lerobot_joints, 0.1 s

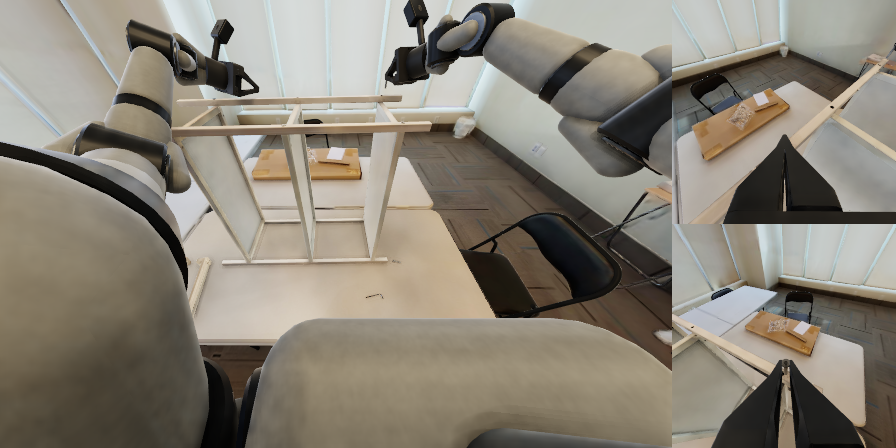R joints -77 30 -40 -71 73 36 -3, 729 -87 593, 82 45 -35, 47 -88 0, 9. L joints -62 31 0 -57 14 37 -64, 732 298 565, 70 -59 -39, -64 -76 0, 0. Torso joints 699. Base. Camera 65 60 678, 70 1 -71, 0 -100 0
{"right_j1.pos": -76.5, "right_j2.pos": 29.9, "right_j3.pos": -40.2, "right_j4.pos": -70.8, "right_j5.pos": 73.3, "right_j6.pos": 35.9, "right_j7.pos": -2.7, "right_grip.pos": 10, "left_j1.pos": -62.0, "left_j2.pos": 30.5, "left_j3.pos": -0.1, "left_j4.pos": -57.5, "left_j5.pos": 14.3, "left_j6.pos": 37.5, "left_j7.pos": -64.0, "left_grip.pos": 0, "t1.pos": 698.7, "forward.pos": 0.0, "left.pos": 0.0, "turn_left.pos": 0.0}

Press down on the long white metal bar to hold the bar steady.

{"right_j1.pos": -76.5, "right_j2.pos": 27.9, "right_j3.pos": -40.1, "right_j4.pos": -68.4, "right_j5.pos": 71.6, "right_j6.pos": 35.7, "right_j7.pos": -3.7, "right_grip.pos": 0, "left_j1.pos": -60.0, "left_j2.pos": 31.2, "left_j3.pos": -0.3, "left_j4.pos": -59.6, "left_j5.pos": 15.5, "left_j6.pos": 37.5, "left_j7.pos": -63.1, "left_grip.pos": 0, "t1.pos": 698.7, "forward.pos": 0.0, "left.pos": 0.0, "turn_left.pos": 0.0}
